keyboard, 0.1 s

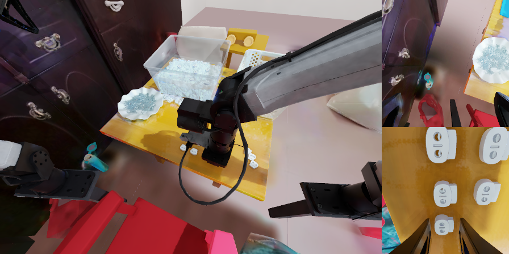R 69 408 175, 2 100 0, 41 -1 91, 33. L -429 113 384, 2 89 45, 100 1 -6, 98. Camera 425, -2 81 59, 100 2 0

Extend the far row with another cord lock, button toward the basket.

R> r8
